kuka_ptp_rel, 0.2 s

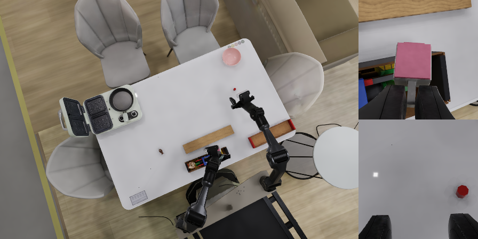R joints -7 117 -97 16 29 -18, 567 -328 126, 70 5 -71, 3 -100 -4, 41. L joints -47 107 -89 -14 49 -27, 291 -68 137, 17 -42 -89, -26 -89 38, 5. Camera 401 135 1497, 13 -5 -99, -42 -91 -1

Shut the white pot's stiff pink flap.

R: PTP_REL {A1 -0.47, A2 2.85, A3 -3.40, A4 -7.22, A5 0.70, A6 9.47}
R: GRIP(44.6)
L: PTP_REL {A1 -2.05, A2 2.03, A3 -3.42, A4 2.00, A5 3.90, A6 -7.53}
L: GRIP(0.0)
